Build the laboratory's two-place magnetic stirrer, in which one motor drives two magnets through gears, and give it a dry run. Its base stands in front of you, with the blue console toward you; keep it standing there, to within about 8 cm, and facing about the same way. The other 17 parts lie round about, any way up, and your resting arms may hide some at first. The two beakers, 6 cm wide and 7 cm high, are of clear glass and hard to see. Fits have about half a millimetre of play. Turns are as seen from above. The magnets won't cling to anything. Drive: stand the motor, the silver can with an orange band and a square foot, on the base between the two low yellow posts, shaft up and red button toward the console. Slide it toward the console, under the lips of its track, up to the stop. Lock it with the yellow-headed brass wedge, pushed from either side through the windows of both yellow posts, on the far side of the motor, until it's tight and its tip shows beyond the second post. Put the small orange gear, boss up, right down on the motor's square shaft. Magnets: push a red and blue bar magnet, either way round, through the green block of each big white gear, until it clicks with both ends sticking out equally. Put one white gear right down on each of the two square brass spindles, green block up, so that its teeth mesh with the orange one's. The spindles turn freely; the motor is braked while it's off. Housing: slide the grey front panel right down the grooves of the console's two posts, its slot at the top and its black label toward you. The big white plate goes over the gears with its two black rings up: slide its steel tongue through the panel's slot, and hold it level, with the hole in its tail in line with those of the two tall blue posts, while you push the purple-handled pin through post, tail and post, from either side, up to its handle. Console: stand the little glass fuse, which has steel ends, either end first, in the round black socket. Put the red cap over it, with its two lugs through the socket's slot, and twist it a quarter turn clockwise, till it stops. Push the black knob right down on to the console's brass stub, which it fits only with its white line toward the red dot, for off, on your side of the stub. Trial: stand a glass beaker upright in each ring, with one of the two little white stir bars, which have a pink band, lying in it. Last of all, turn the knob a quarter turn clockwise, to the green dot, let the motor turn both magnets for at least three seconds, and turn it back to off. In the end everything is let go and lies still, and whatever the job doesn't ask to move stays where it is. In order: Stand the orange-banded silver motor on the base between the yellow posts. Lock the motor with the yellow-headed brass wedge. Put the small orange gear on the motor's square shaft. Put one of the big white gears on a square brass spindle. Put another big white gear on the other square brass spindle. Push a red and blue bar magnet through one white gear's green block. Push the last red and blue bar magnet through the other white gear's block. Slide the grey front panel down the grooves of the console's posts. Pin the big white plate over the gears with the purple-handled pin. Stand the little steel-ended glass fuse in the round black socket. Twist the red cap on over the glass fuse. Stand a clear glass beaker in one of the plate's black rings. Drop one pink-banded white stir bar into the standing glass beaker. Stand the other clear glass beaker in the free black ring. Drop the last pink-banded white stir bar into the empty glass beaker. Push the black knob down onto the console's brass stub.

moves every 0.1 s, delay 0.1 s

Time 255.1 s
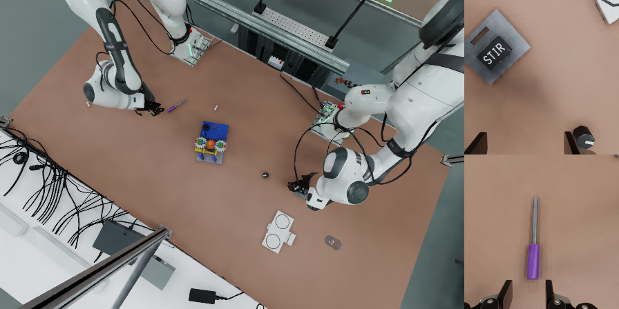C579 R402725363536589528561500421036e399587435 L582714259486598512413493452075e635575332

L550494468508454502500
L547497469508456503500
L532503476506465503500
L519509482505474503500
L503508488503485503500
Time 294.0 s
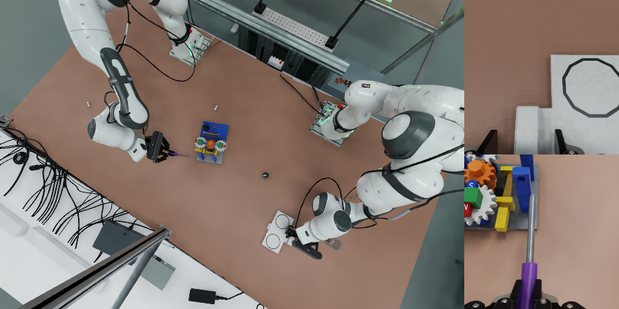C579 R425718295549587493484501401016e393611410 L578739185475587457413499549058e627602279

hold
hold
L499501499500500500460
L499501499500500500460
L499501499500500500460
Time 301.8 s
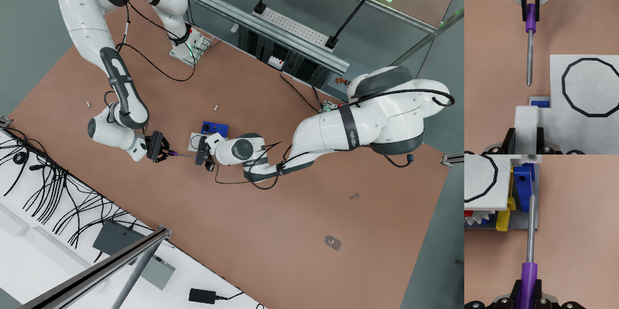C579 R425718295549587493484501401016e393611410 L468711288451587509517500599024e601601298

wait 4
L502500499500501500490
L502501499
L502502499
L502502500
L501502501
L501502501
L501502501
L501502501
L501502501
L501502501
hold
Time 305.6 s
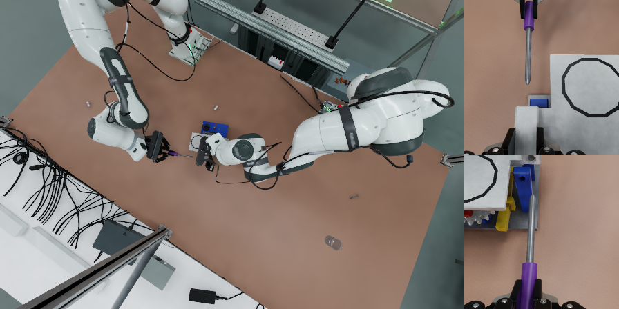C579 R425718295549587493484501401016e393611410 L468712289451587509517499598024e601601298

L499503499
L499504499
L499505498
L499506498
L499507498
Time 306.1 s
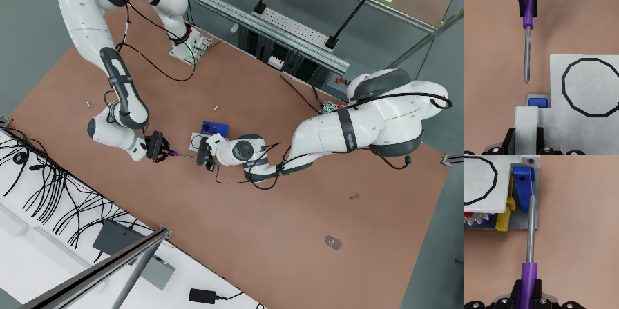C579 R425718295549587493484501401016e393611410 L468713289451587510517499598024e601602297

L499507497
L499507497
L499507496
L499507496
L499508496
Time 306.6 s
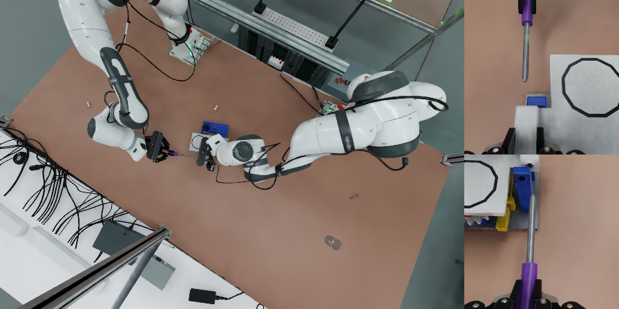C579 R425718295549587493484501401016e393611410 L468715289451586510517498599024e600603296

L499508496
L499509496
L499510496
L499510497
L500500500500500500490
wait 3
L500502499
L500503498499500500490
L500505498498500500490
L500506497
L500507497
L500508497
L500509497
L500509497
L500509497
L500509497
L500509497
L500509498
L501506499
L501501499
L500496498
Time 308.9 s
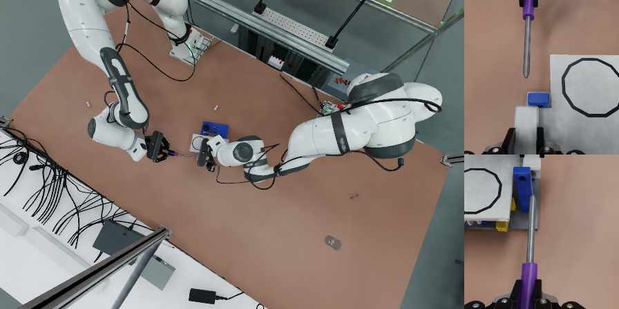C579 R425718295549587493484501401016e393611410 L468718289450586510517499599024e599605296

L501496498
L501496498
L501496498
L501496499
L501496499
L501496499
L501496499
L501497499
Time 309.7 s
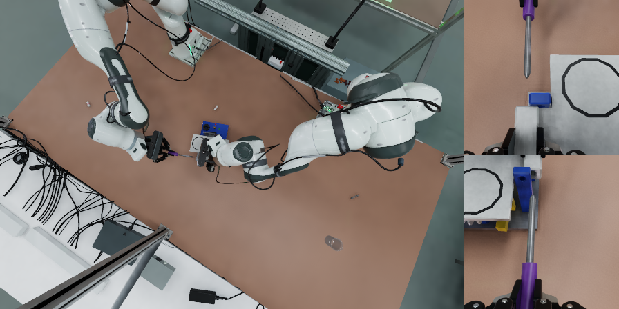C579 R425718295549587493484501401016e393611410 L468718288450586509517500598024e599605296

L501498500
hold
hold
hold
hold
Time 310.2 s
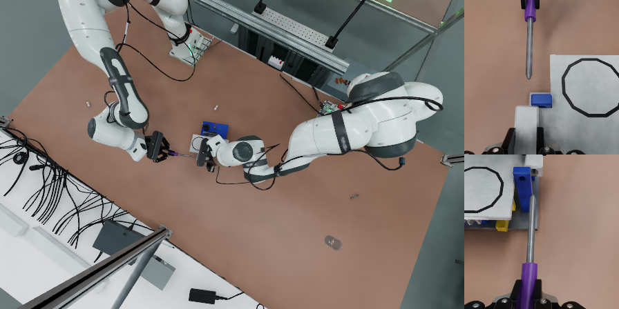C579 R425718295549587493484501401016e393611410 L468717288451586509517500599024e599604297

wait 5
L501500502
L501499502
L501499503
L501499504
L501499505
L501499505
L501500505
L501500504
L501500504
L501500503
L501500503
L501500503
L501500502
hold
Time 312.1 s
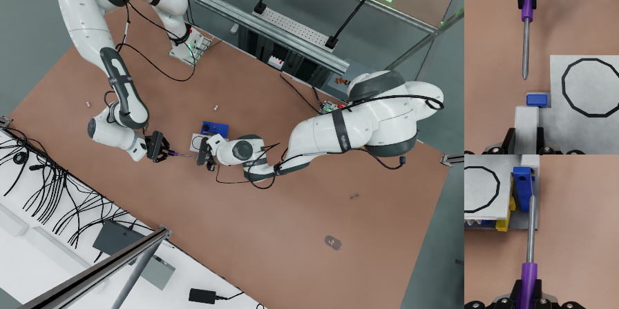C579 R425718295549587493484501401016e393611410 L468717289451587509517499599024e599604297

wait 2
R502500501 L500499500
R504500502 L501499500
R505500503 L501499501
R506501504 L501499502
R506501506 L501500502499500500490
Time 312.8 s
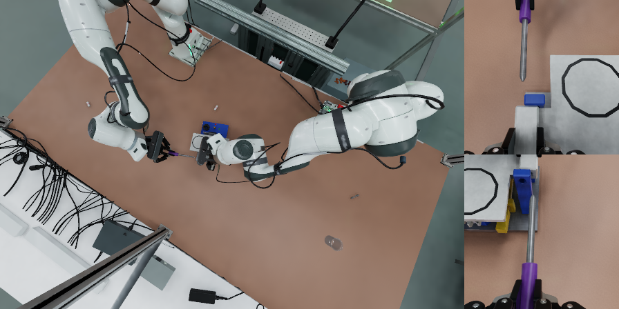C579 R426718295549587493484500401016e393611410 L468717290451587509517500599024e599603297

R507502507 L501500503
R507502508 L501500504
R507501509 L501500504
R507501509 L501500503
R507500510 L500500502
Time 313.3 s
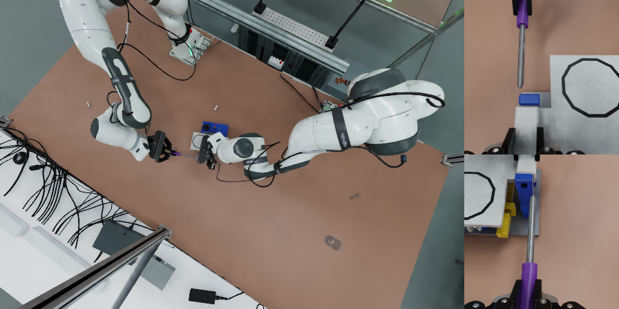C579 R428719295550586492485500401016e393611410 L469717291451587509517500599024e599603298

R507499510
R507499511
R504498510
R502498510
R500497509
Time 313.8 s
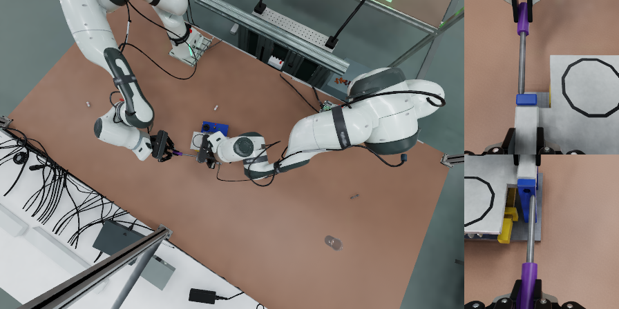C579 R431719296550586492485500401016e394611410 L469717292451587508517500599024e599603299

R500497509
R500497509
R500497509
R499497509
R499496508
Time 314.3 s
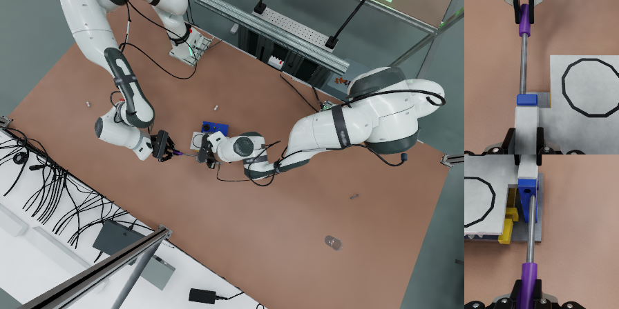C579 R431720296550586492485500401016e394610410 L469717292451587508517501599024e599603299

R499497507
R499498504
R498500501
R497501499
R498502498
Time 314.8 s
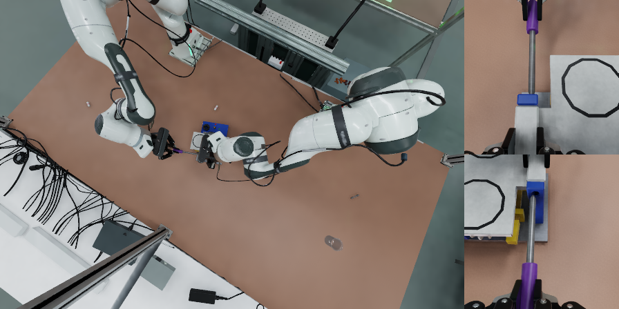C579 R431718299549587493485501401016e395608412 L469717292451587508517501599024e599603299

R499502497
R501501497
R501501497
R502501497
R502501497
R502501497
R501501497
R501501497
R500501497
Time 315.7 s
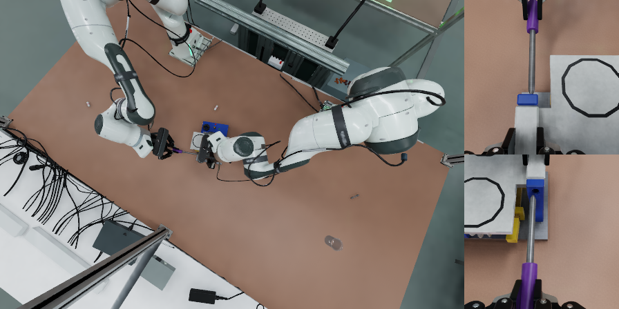C579 R431718299549587493484501401016e395608412 L469717292451587508517501599024e599603299

R500501497
R499501497
R500501498
R500501498
R500502499
R500502499
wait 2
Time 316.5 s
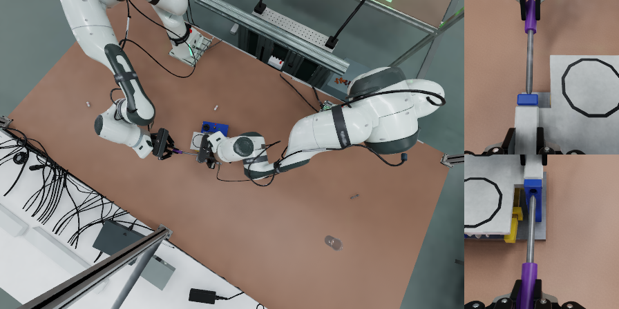C579 R431719298549587493484501401016e395608411 L469717292451587508517501599024e599603299

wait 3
R500499501500500498490
R499498502499500497490 L500501500
R500498502499500497490
R499498502499500497490
R499499502
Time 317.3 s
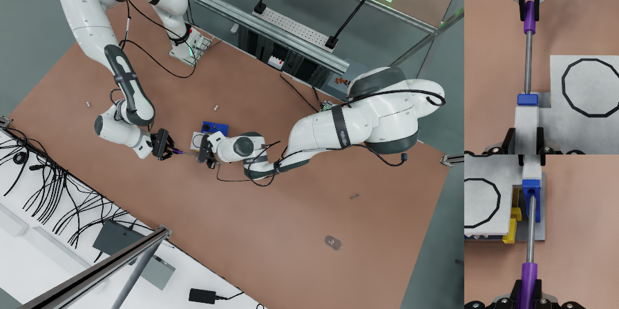C579 R431719298549587492483501401016e395608411 L469717292451587508517501599024e599603299

R500499502
R500499502
R500499502
R500498502
R501499502
R502499502
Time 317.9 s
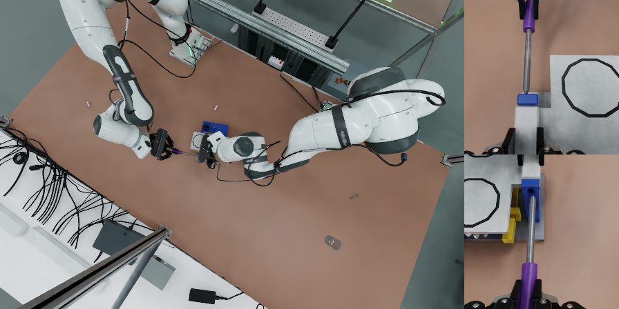C579 R430719297551586492483500401016e394609411 L469717292451587508517501599024e599603299

R502500503
R502500503
R501500502
hold
hold
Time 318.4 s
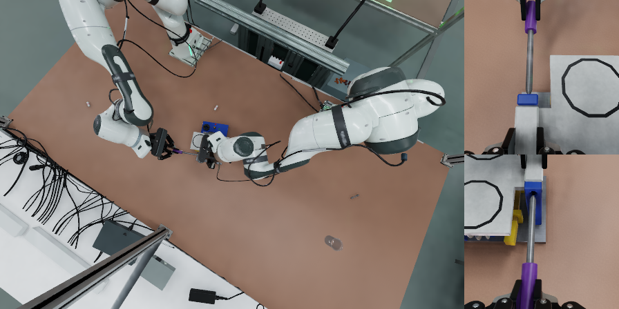C579 R431719298552585492484500401016e393609411 L469717292451587508517501599024e599603299

hold
R500499500
R501499500
R502499500
R503499500
R504499500
R504499500
R505500499
R506500498
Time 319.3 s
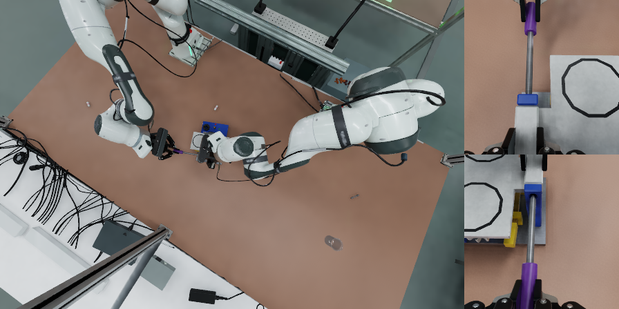C579 R432718298552585492484500401016e393609411 L469717292451587508517501599024e599603299

R507500498
R508501498501501500490
R509501499
R510501499501502501490
R511500499
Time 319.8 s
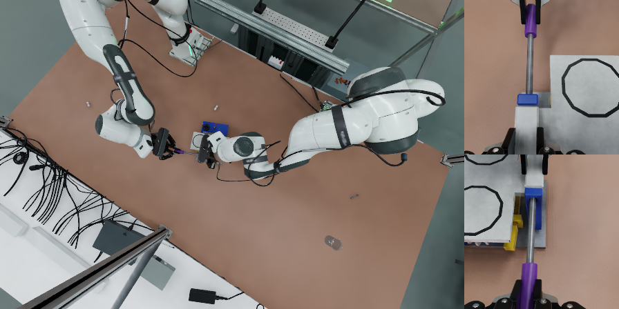C579 R433718298552585491484500401016e394609411 L469717292451587508517501599024e599603299

R512499499501501502490
R512499498
R511499498502500502490
R509500498
R509501498
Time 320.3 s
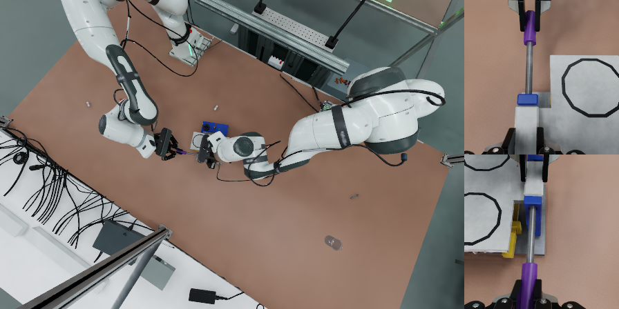C579 R436718297552585491485498401016e394609411 L469717292451587508517501599024e599603299

R509501498503501501490
R511501499503501501490
R511501499503501501490
R511501499
R510501499
R508501499
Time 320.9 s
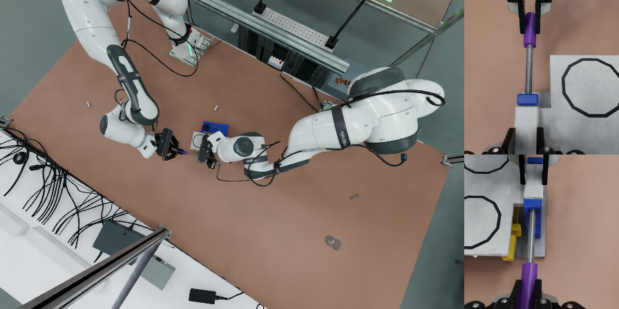C579 R437718297552585491484499401016e395609411 L469717292451587508517501599024e599603299

R505501499
R501501499
R497502499
R495501499
R495502499
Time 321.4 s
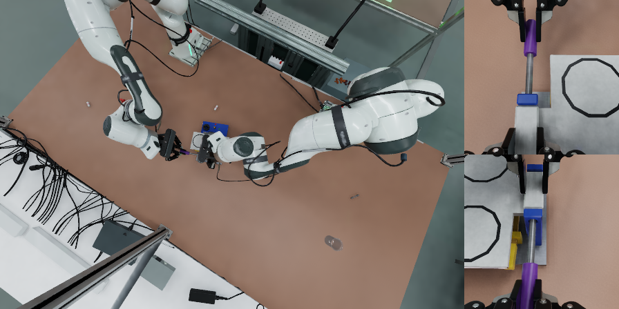C579 R440718297552585492484500401016e397609410 L469717292451587508517500599024e599603299

R495502499
R497502499
R498502499
R499502499
R499502499
R502501499
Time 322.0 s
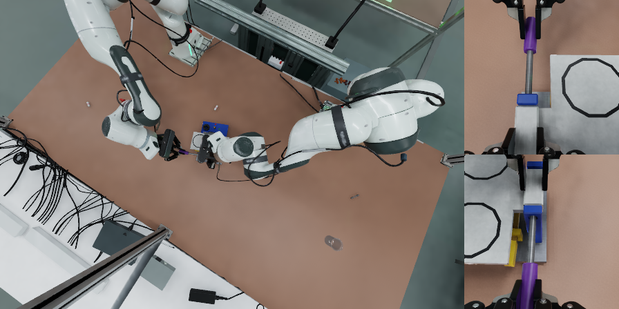C579 R439718297552585493484501401016e397609410 L469717292451587508517500599024e599603299

R505501498
R506501498
R509501498
R512501497
R511500497
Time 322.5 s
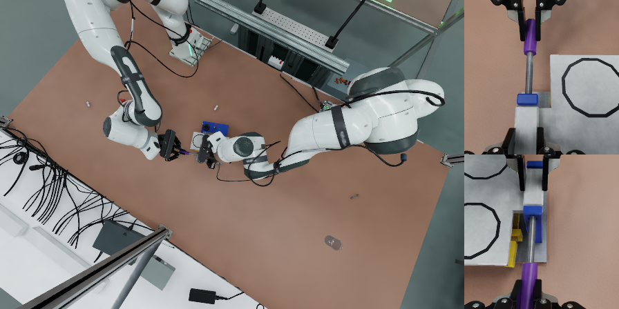C579 R440718297551586493484501401016e397609410 L469717292451587508517500599024e599603299

R512500497
R512499497
R510499497
R511499497 L500500500500501500520
R511499497 L500500500500501500520
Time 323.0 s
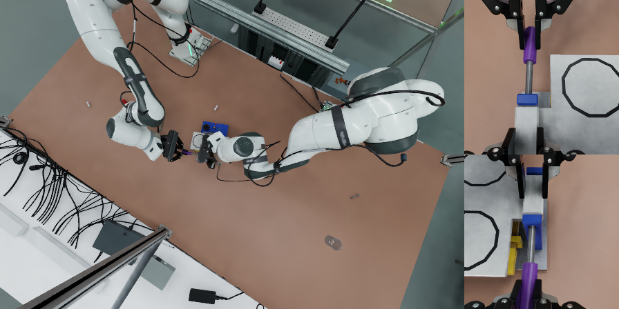C579 R443718296551586493484502401016e398610409 L469717292451587508517500599024e599603299

R510499497 L500500500500501500520
R512499497 L500499500500500500512
R513499497
R512500497 L500497499
R512500496498501499490 L500498500
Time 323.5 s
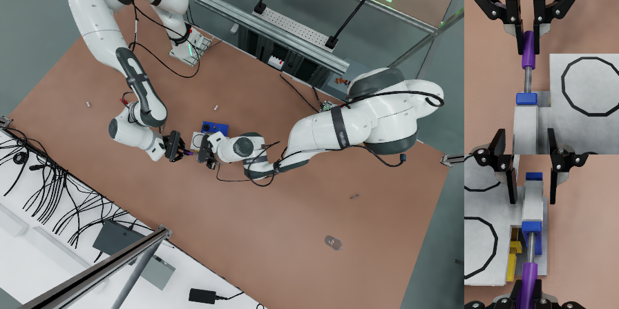C579 R445718296551586493484502401016e399610408 L469717292451587508518501598044e599603299

R510500496498501498490
R510501497498502498490
R511501498498502498490
R512501498499503499490
R514500499499503500490
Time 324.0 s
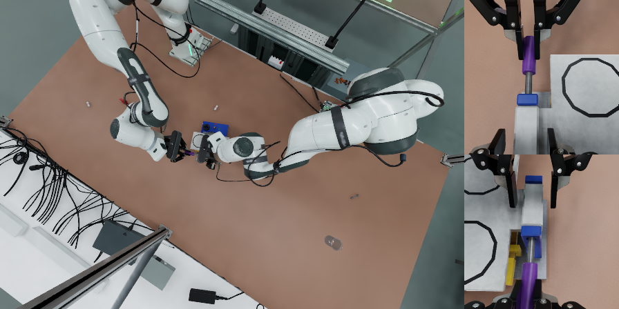C579 R446718295551586493484501401016e399610408 L469717292451587508517501598044e599603299

R514499499
R513498499499501501490
R511498498499500501490
R509498497499499501490
R508499497499498500490
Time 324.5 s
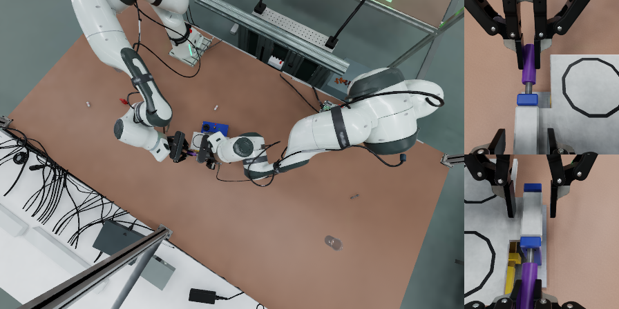C579 R450718295551586493484502401016e401610407 L469717292451587508517501598044e599603299

R508500496
R508501497499499498490
R508502498499499497490
R510501498498500497490
R511501499498501496490
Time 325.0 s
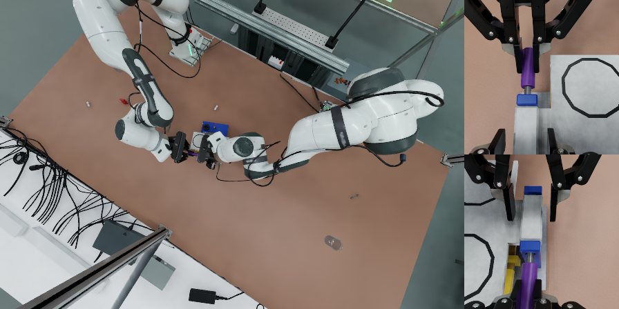C579 R450718295550586493485501401016e401611407 L468717292451587508518501598044e599603299

R513500498499501497490
R514499498499501498490
R514499498
R513499498
R511499498
R509499498
R507499498
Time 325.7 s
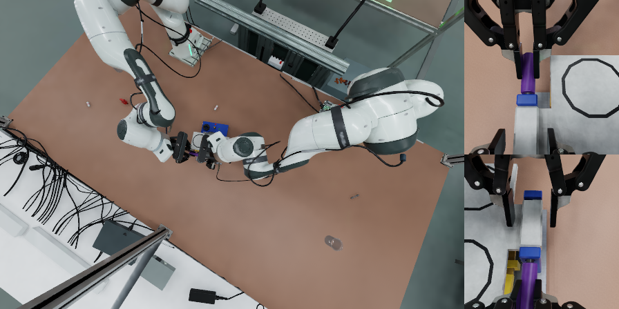C579 R452718294550586493485501401016e402611407 L468717292451587508517500598044e599603299

R506499499
R504499499
R504499499
R504499499
R504499499
R504499499
R501500500500500499490
R499500500500500500490
R499500500500500500516
R499500500500500500516
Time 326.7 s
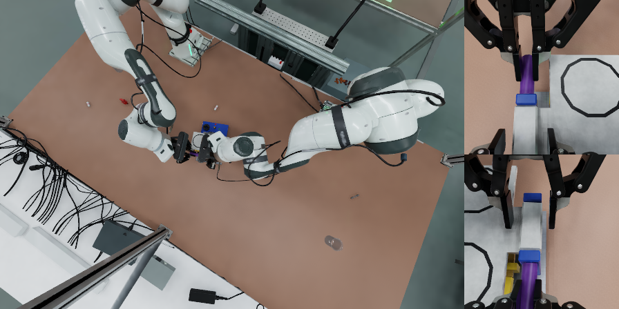C579 R453718294550586493484501401016e402611407 L469717292451587508517500599044e599603299

R499500500500500500516
R499500500500500500510
R498499499
R498498500
R498498500
R497498500
R497498500
R497498500
R498499501
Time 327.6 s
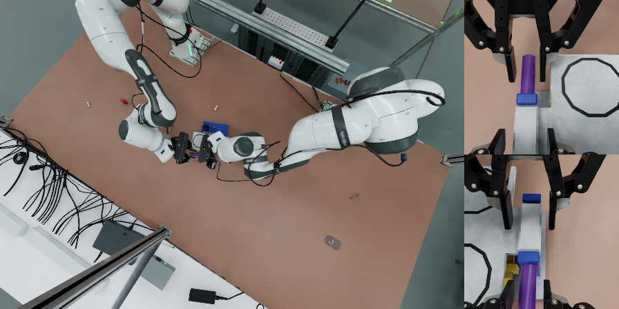C579 R453719294551586493484501401032e402611406 L469717292451587508517500599044e599603299

R499499501
R499499502
R499499502
R499499502
hold
hold
R500499502
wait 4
R493489502 L506490499
R486479503 L512480497
R472472511499501502500 L526472494501495498500
R461469519498501504500 L539469491502490496500
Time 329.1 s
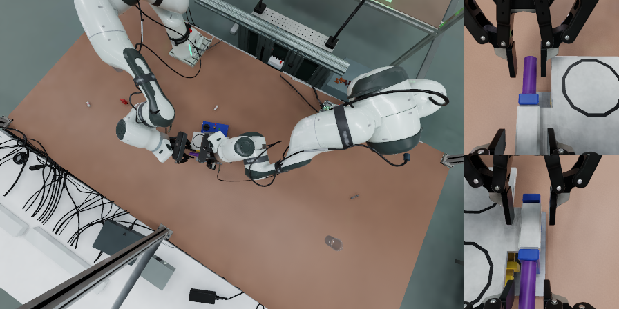C579 R452716294550586493484501401032e402609408 L470715291450586508517501599044e601601299

R446477536498503506500 L558476486504479493500
R436487552498504509500 L572483484506469491500
R430496564498504511500 L583490482507462490500
R427501569498505512500 L588494479507458489500
R428503571498505513500 L589494476506456490500
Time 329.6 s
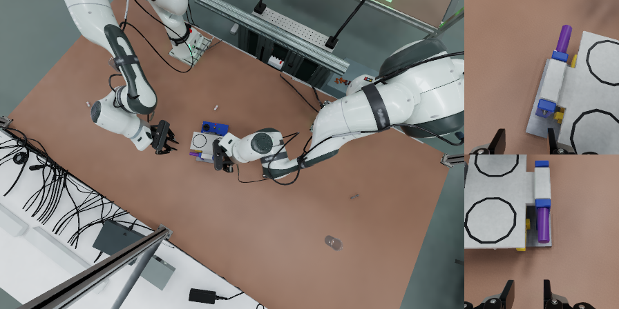C579 R430708304544589489480498402032e400597420 L490709284457590499484494599044e612588307

R429503570498505514500 L587493476506455491500
R429502569498505514490 L584492478506455493479
R429501568499505514490 L581491480506455494479
R428500567500505514490 L580492481505455494480
R428500565501505513500 L579492481505455495495
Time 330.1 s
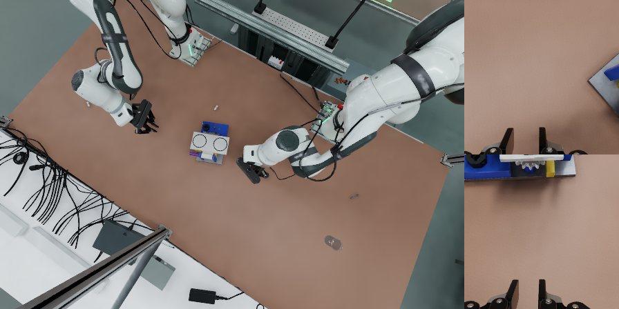C579 R402709328530594487473495404022e403585437 L523709273474596485431493572025e625579322

R429500564501505513500 L578492480504455495500
R429501563502504513500 L578492478503455495500
R429501562503503513500 L578492477502455496500
R428501562504503513500 L577491476501456496500
R427501562505502513500 L577491476500456496500
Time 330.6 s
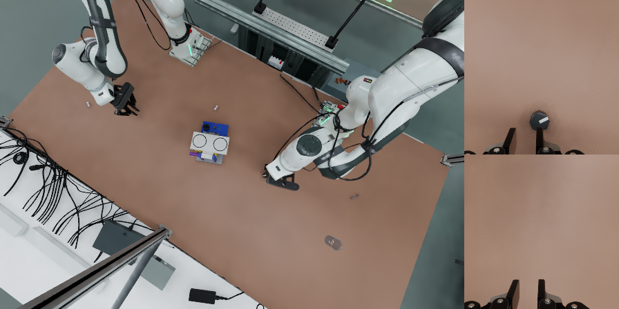C579 R374708350517598488466495406022e407579448 L555709265494598480402498519023e635575333

R427502562506502512500 L577491476500456496500
R429505561507502511500 L576492475499456495500
R432509559508502510500 L575492474498456495500
R445520549508501509500 L575492473497457495500
R457530539508500508500 L574492473497457494500e508499502
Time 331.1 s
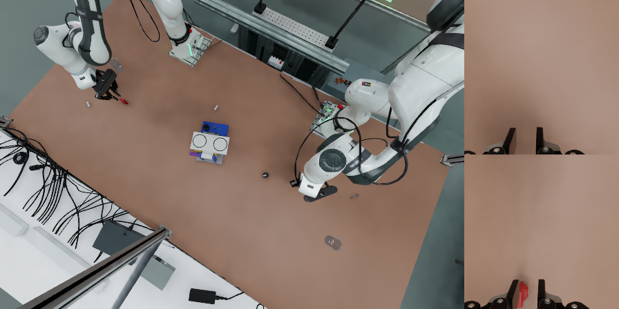C579 R346709372505600495461498408022e407578453 L586709256513598483409505459023e640574339

R476528521505499505500 L574492472496457494500e507499496
R488524507503499504500 L573493472496457494500
R495517498501499503500 L572493472496458493500
R496511497501499503500 L571493471496458493500
R496508497501499503500 L570494469496458492500
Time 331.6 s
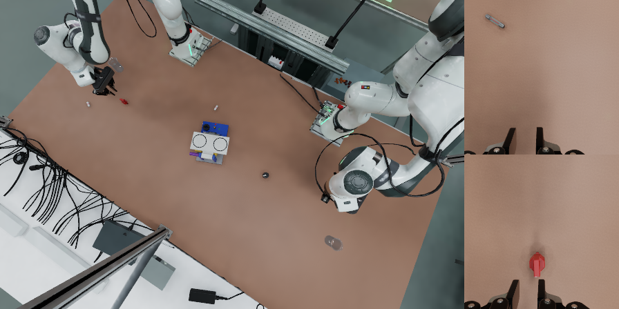C579 R339714380502600500460501408022e403579453 L618708248530595492449509415023e642574338

R496508497501499503500 L569496467496458492500
R498508496 L566507467496458491500
R500507496 L562517466497458491500
R501505498 L550538469498460491500
L540554471498462491500
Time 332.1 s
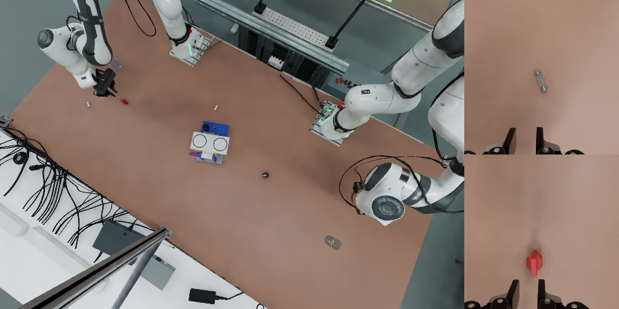C579 R338716380500600501461501408022e402579452 L647706241542590506506504400023e643574330

L526559476499470492500
R498498501 L517558480501478494500
R498498501 L506541482501488497500
R499498500 L501524482501495499500
R499498500 L498510483
